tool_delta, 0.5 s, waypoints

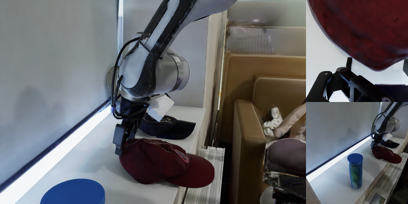R -86 363 693, -21 98 7, -32 0 -95, 80. Camera 420, 0 30 95, 100 0 0

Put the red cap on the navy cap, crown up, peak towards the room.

R501501496500497502499
